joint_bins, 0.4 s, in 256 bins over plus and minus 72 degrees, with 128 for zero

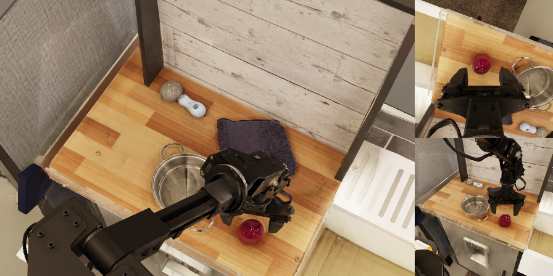R joints -16 5 35 2 50 -37, 250 -78 59, 1 2 -100, -30 95 1, 49. Camera -11 -151 832, 39 21 -90, 47 -88 0

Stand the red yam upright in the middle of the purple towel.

127 135 131 128 118 127 255
